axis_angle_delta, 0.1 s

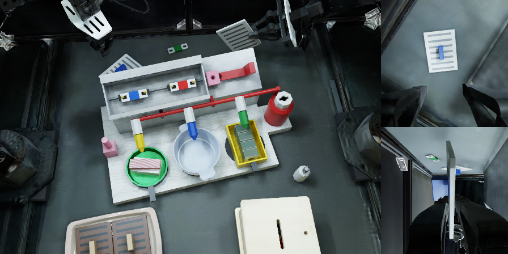R 314 -170 114, 6 85 -53, -100 5 -2, 6. L 258 237 163, 3 -7 -100, -78 -62 2, 48. Camera -283 18 805, 42 0 -91, -5 -100 -2

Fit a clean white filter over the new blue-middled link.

right position: 0.5 -0.2 -0.1; rotation: -0.07 -0.87 0.49 17.8; gripper: 0.0
left position: 1.2 0.3 -3.7; rotation: 0.45 0.30 0.84 2.8; gripper: 4.8
